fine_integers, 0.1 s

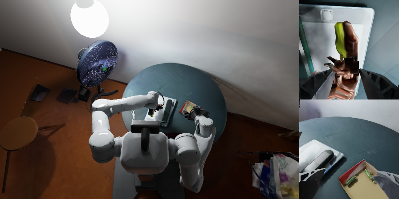R 359 -312 176, 79 20 -58, 26 -96 3, 79. L 399 -49 89, 25 -7 -97, 24 97 0, 37. Camera -191 -12 1305, 48 0 -88, 3 -100 2
35925,-31185,17638,-26808,-3791,-13950,7880,39904,-4886,8874,3534,28591,-526,3669

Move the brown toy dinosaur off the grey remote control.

35925,-31185,17638,-26808,-3791,-13950,7880,40202,-4313,8556,2920,28741,-431,0
